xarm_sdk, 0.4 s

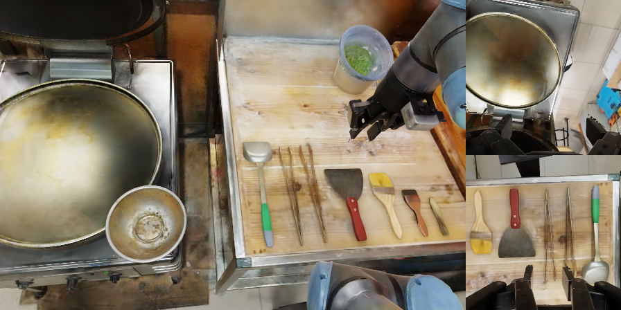R 344 -407 333, 0 0 -100, 19 98 0, 37. L 376 476 493, 50 1 -87, -1 100 0, 87. Camera 79 1 830, 45 -21 -87, -23 -97 12
right.set_servo_cartesian([343.7, -407.3, 332.6, 179.7, -0.1, 169.1])
right.set_gripper_position(361)
left.set_servo_cartesian([376.0, 476.5, 492.9, 179.7, 29.7, -179.6])
left.set_gripper_position(844)

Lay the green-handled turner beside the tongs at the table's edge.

right.set_servo_cartesian([364.1, -466.8, 383.6, 179.6, 0.0, 168.1])
right.set_gripper_position(359)
left.set_gripper_position(850)
